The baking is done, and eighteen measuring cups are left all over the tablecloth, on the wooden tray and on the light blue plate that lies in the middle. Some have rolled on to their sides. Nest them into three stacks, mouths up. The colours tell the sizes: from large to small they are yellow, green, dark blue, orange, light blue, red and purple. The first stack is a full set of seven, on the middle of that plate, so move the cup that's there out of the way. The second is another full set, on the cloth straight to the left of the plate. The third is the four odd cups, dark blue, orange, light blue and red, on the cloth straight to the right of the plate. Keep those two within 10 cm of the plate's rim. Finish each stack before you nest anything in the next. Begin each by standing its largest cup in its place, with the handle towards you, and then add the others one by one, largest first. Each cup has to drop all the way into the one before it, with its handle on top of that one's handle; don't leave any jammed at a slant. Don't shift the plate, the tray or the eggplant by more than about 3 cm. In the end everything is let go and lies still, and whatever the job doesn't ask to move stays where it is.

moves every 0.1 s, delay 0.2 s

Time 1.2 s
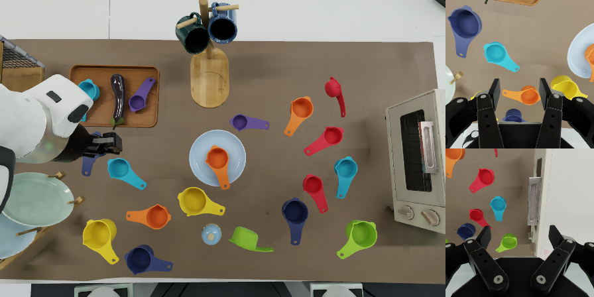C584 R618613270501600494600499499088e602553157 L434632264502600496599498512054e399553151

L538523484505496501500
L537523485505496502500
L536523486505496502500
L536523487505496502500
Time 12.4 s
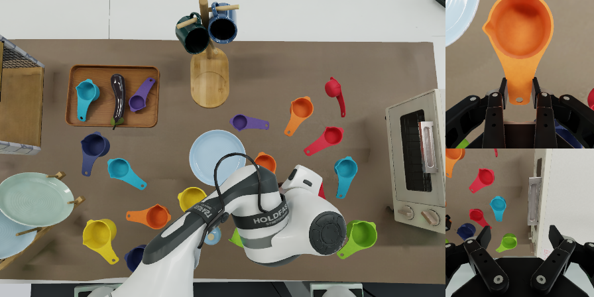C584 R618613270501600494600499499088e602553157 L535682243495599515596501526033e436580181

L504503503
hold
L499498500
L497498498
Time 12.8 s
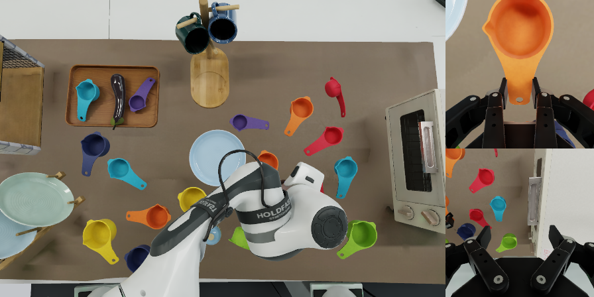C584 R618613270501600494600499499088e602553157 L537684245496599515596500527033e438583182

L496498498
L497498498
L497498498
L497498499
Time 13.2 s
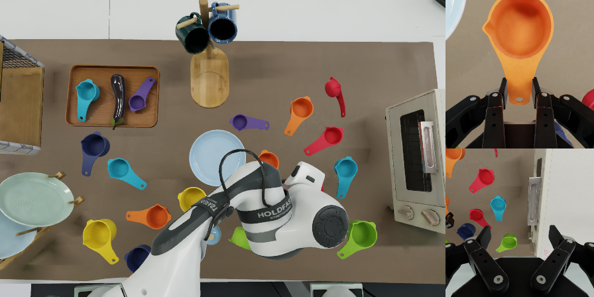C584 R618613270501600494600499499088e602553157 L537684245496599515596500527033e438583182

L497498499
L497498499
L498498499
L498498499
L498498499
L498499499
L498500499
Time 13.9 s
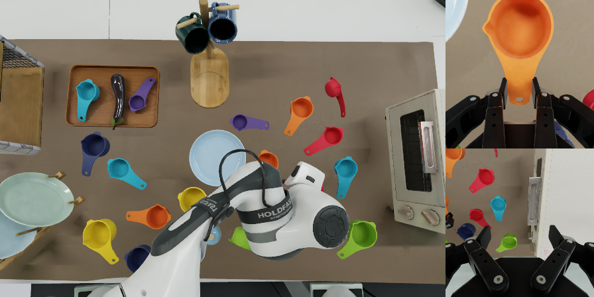C584 R618613270501600494600499499088e602553157 L537684245495599515596501527033e438583182

L498501498
L498501498
L498501498
hold
hold
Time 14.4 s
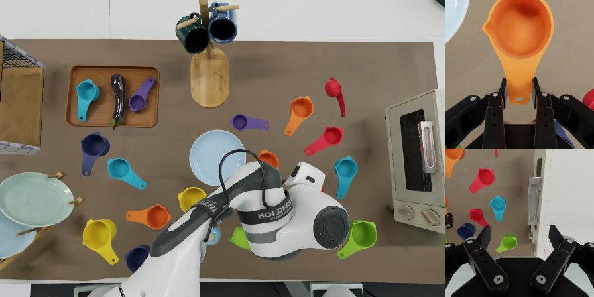C584 R618613270501600494600499499088e602553157 L537684245495599515596501527033e438583182

hold
hold
hold
hold
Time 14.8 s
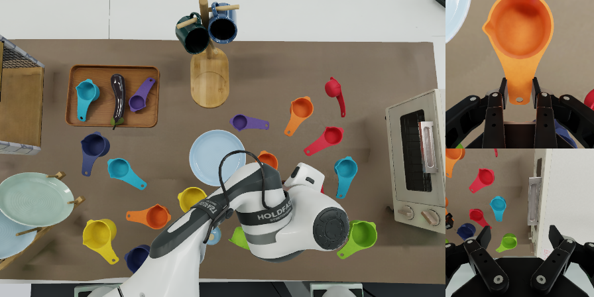C584 R618613270501600494600499499088e602553157 L536683244495599515596501527033e438582182

hold
R496508489499503499466 L501500501500500499522
R492515478499507499466 L501500501500500499522
R488522467498510498468 L502493500500500499522
R485525460499511497483 L501485499500500499514
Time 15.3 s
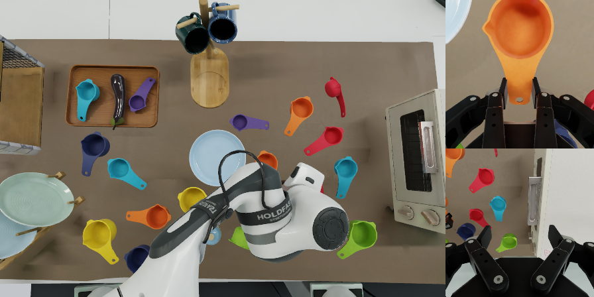C584 R618615269501600492600499497071e602552155 L536683245495599515596501527041e437582181

R485525457500511496500 L500478498499497499500
R486525455500511496500 L499474497499495500500
R486525455500511496500 L493475493498490500500
R487526455500512495500 L489477490498486500500
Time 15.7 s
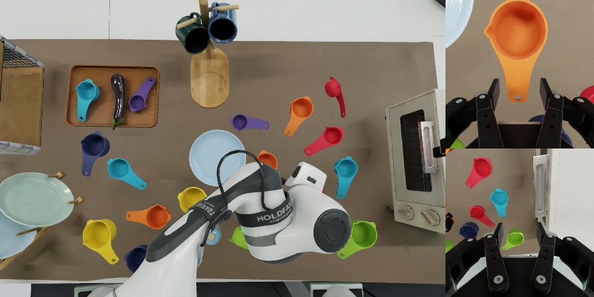C584 R614622261501599489599498487054e601551150 L536680245496598517596499527055e437581181

R487526456500512495500 L485481487498483500500
R487527457501512495500 L481486485498481500500
R488526458501511496500 L477489483497481501500
R489526458501511496500 L475491482497480501500
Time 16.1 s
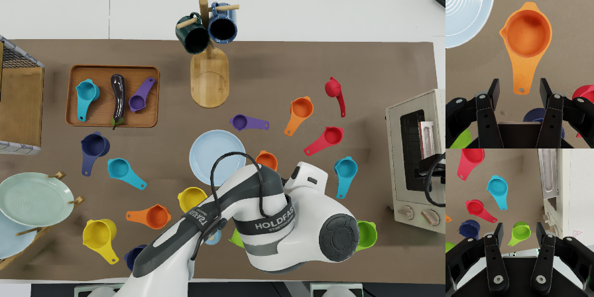C584 R609630248502599485597495474054e602551140 L533672244494598517592499538055e434577178

R489526458500511496500 L474492482498480501500
R489526458500511495500 L474492482498480500500
R489526459500511495500 L474493481498481500500
R489526459501512496500 L474493480498481500500
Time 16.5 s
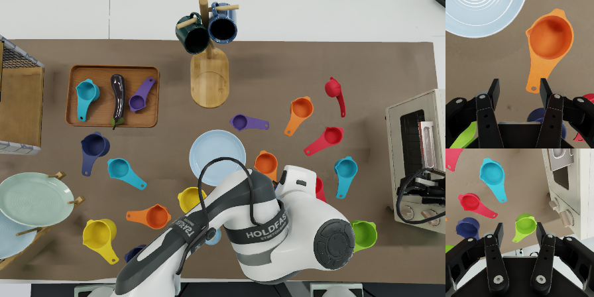C584 R605639237502598481593492464054e602551132 L527670241491599515585500553055e431572175

R489526460501512496500 L474493481498481500500
R489526460501512497500 L474493481498480500500
R488526460501512497500 L475493481499480500500
R487526460501512498500 L475493481499480500500
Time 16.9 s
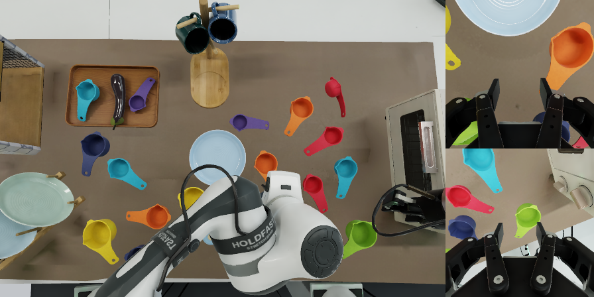C584 R602647226503597478588487455054e602551125 L519668238489599513575500566055e427568171

R486526460501513499500 L476493480498481500500
R485526460501513499500 L476493480498481500500
R485527461501513499500 L476494480498481500500
R485527462501513500500 L476494480498481500500
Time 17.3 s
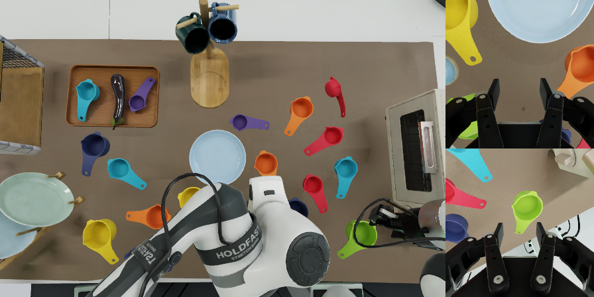C584 R598655215503597475583483446054e601553119 L512666234487599511563500578055e423564167

R489519473502510500500 L483495484498486500500
R491518475502510500500 L485496484499487500500
R492516478502509500500 L487497485499487500500
R491516479502509500500 L488498485498487500500
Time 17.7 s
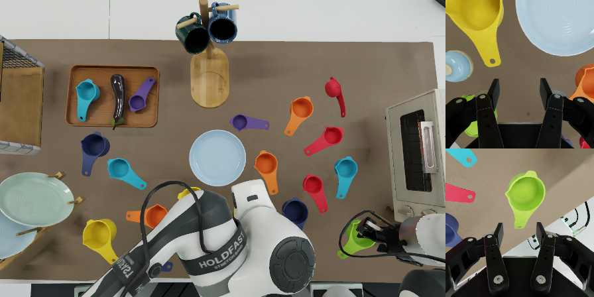C584 R595662206502596472577481439054e601554114 L506665231486599509552500586055e420561163

R493512484502507500500 L492498487498490500500
R494511487502507500500 L494499489498491500500
R495509489503507500500 L496500490498491499500
R496509490503506501500 L497501490498491499500
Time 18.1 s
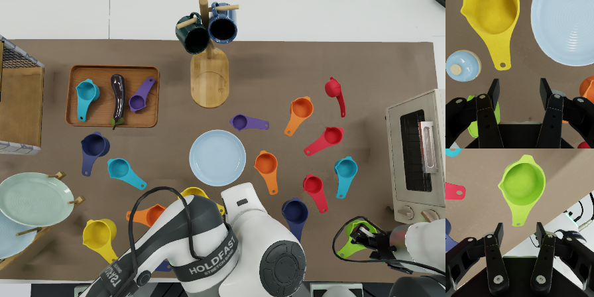C584 R593666201501596470574479436054e601555111 L502665229485599508545500590055e418560161

R496509491503506501500 L498502491499492499500
R496508492503506500500 L499501491499493499500
R496508493503506500500 L500501491499493499500
R496507493503505500500 L501501492499493499500
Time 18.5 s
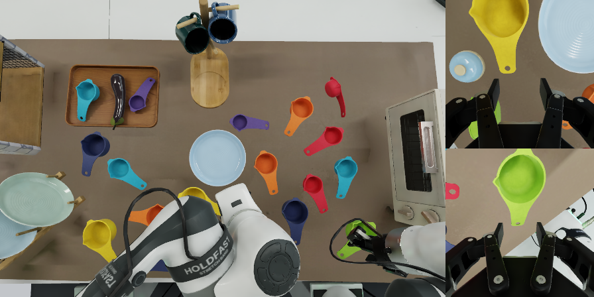C584 R592669199500595470572479433054e601555110 L500666228484598507540500592055e417559161

R496506493503505500500 L502500493499494499500
R497504495503504500500 L503500493499495498500
R498502497503504500500 L504499494499496498500
R498500498503503501500 L505498494499496498500
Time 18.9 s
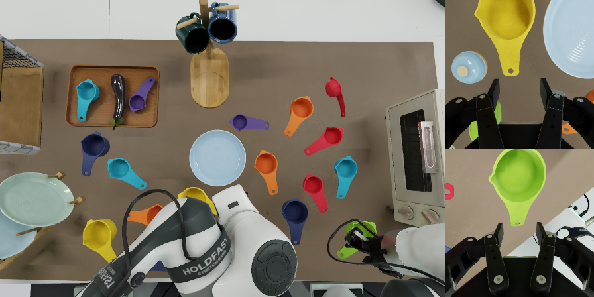C584 R592671197499595469570479432054e601555110 L499667228483598506537500593055e417559160

R498499499503503501500 L505498495499496498500
R498499499503503501500 L506498495499497498500
R498499499503503500500 L505499496
R499499499503502500500 L504499497
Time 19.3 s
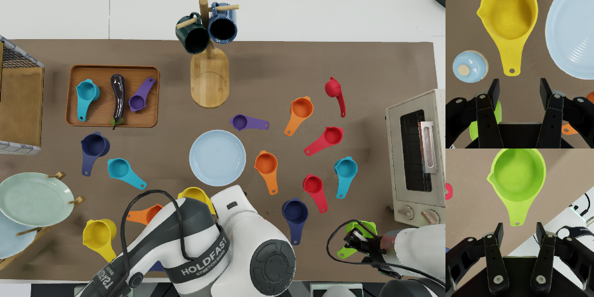C584 R591672196498595469569479431054e601555109 L499667227484599505535501594055e417559160

L503500497
L503500498
L502500498
L502500499
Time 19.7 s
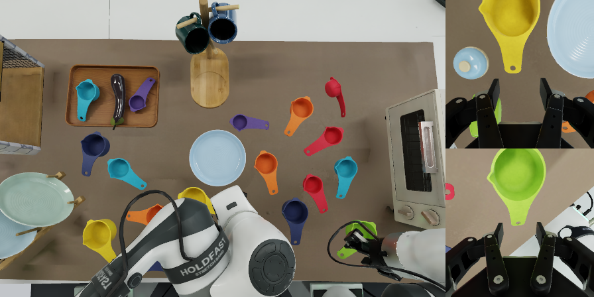C584 R591671196498596472568481429054e600556107 L500667226485599505534501594055e417559160

hold
hold
hold
hold
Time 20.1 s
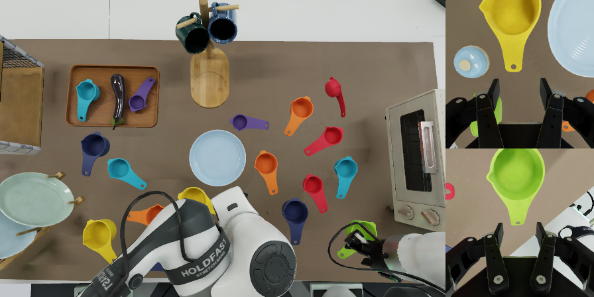C584 R591671196498596473568481429054e600557106 L500667226485599505534501594055e417559159

L488505499
L477509498
L476509498
L477514499
L481516501
L485519501
L488517502
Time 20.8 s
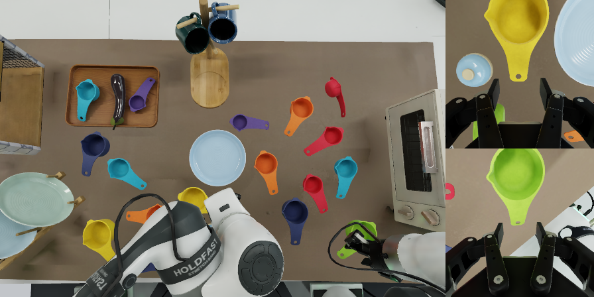C584 R591671196498596473568481429054e600557106 L495671225484599505533501594055e415558158

L490515503
L492513504
L494512505
L494512506
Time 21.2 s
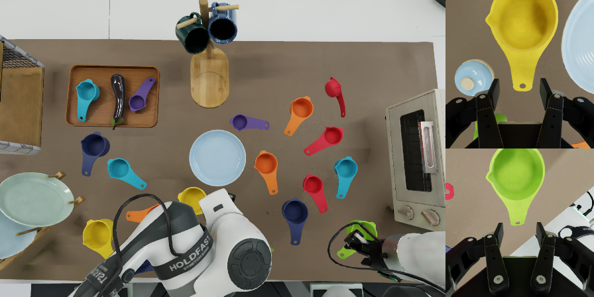C584 R591672196498596472568481429054e600556106 L493675224485599504533501594055e415558158

L495513506
L495514507
L496513507
L497511508
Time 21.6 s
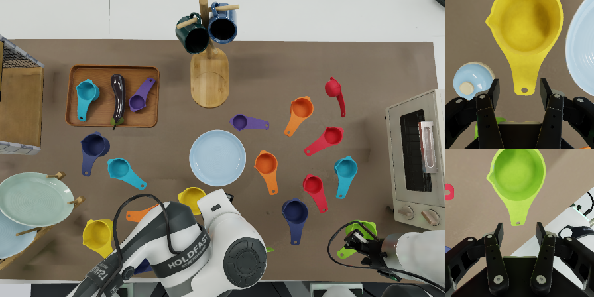C584 R591672196498596472568481429054e600556107 L492677224485599504533501595055e415558158

L498508508
L498507508
L498506508
L498506508
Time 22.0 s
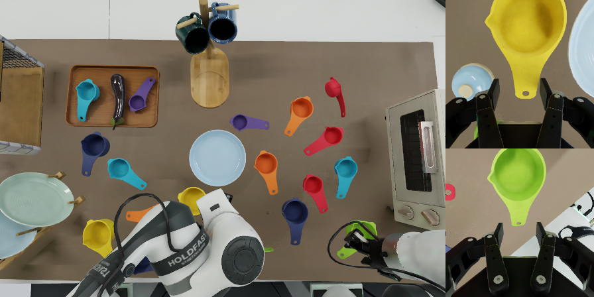C584 R591671196498596472568481429054e600556107 L492679224485599504533501595055e415558159

L498505508
L498504507
L500502504
L501499502
L502498501
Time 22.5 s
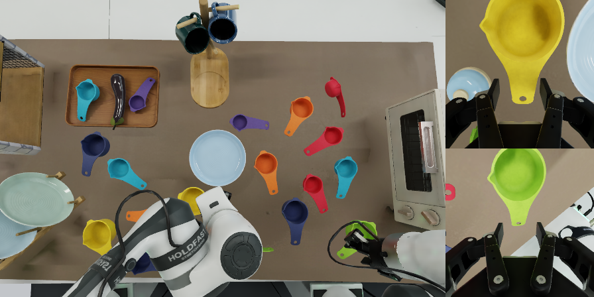C584 R591671196498596472568481429054e600556107 L491681225485599504533501594055e415558160

L502497501
L502497501
L502498500
hold
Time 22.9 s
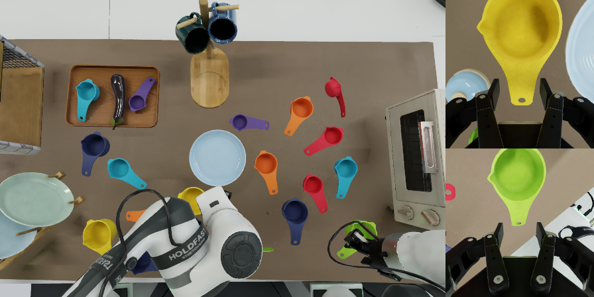C584 R591671196498596472568481429054e600556107 L491681226485599505534501594055e416559160

hold
hold
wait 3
R500511499 L499499500500499501460
R501522497 L499499500500499501460
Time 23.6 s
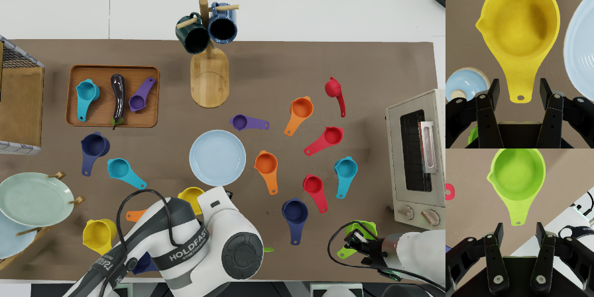C584 R591671196498596472568481429054e600556107 L491680226485599505534500594055e416559160

R501527497 L499499500500499500460
R501529498 L500499500500499500464
R501525499 L500486500500499500468
R500520500 L500473500500499500468
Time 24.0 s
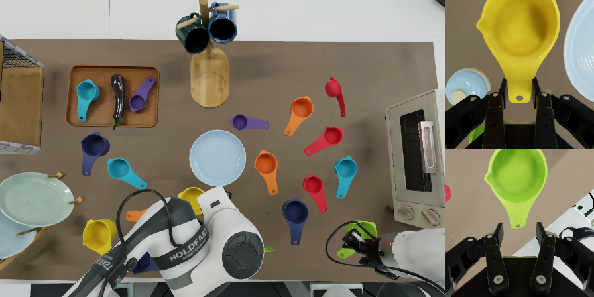C584 R591676195498596471568480429054e600555110 L491680226485599505534501594033e416558160

R500516501 L500463500500502500468
R500513501 L500456499500505499490
R500511501 L499463502499513499490
R500509501 L499472506499520498490
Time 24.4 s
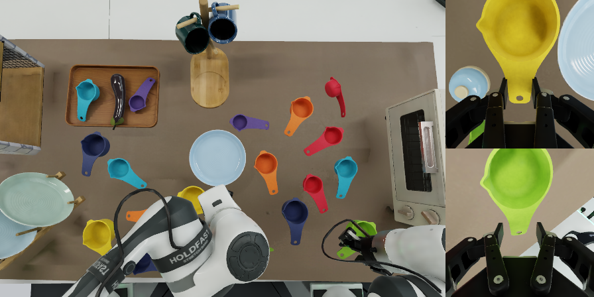C584 R592680195498595470567479429054e600554113 L492673227483598506535501594033e415558159

R500508501 L500485510498525498490
R500507501 L500494513498527498490
R500506501 L501500516499527498490
R500506501 L503503519500528498490
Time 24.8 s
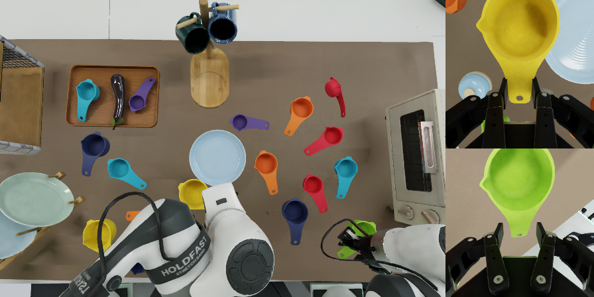C584 R592681195498595470567479429054e600554114 L492667230485598508555502583033e413557157

R500506501 L504505521500528498490
R500505500 L505508522500529498490
R500504500 L505510522500529498490
L506510523501529498490
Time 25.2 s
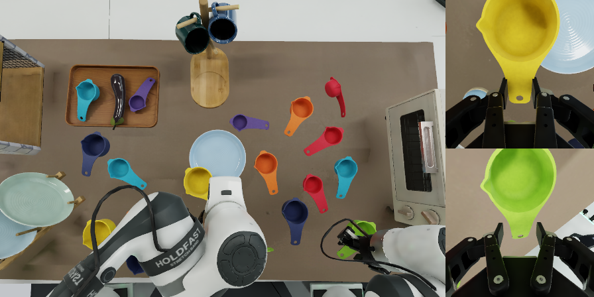C584 R592682195498596471567480429054e600554114 L492667235488599511574502567033e413557158

L506510523501528498490
L506510522501528499490
L505512521501529499490
L505513519501527499490
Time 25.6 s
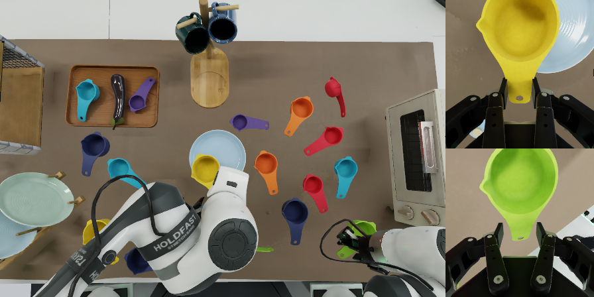C584 R592683195498596472568480429054e600554114 L493670242493599513591501540033e414558161

L505511514501521498490
L504511510501514498490
L504510506501510498490
L503509504501508499490
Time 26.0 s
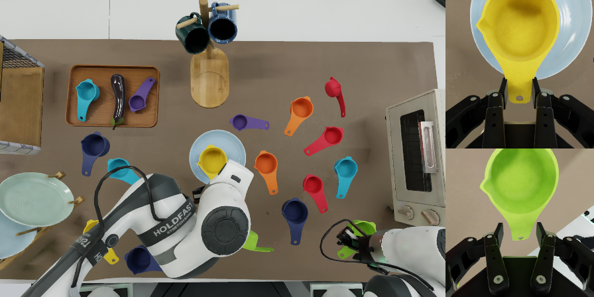C584 R592683195498596472568481429054e600554114 L494673245496599514598501520033e414560164

L502510503501507499490
L502510503501507498490
L502510503501507498490
L501508503501506498490
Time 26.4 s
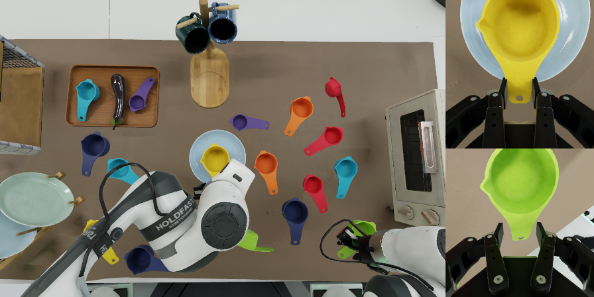C584 R592683195498596472568481429054e600554114 L495676246497599514599502513033e415561166

L500506502501504498490
L499503501501503498490
hold
hold
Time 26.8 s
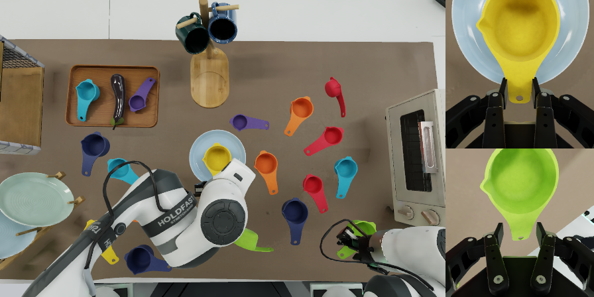C584 R592683195498596472568481429054e600554114 L495678247497599514600501509033e416561167

hold
L499502499
L498501498
L498500498
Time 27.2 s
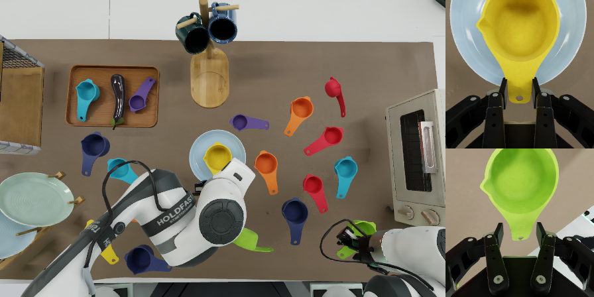C584 R592683195498596472568481429054e600554114 L495678247499599515600500508033e415561167

L498500498
L498500498
L498500498
L498500498
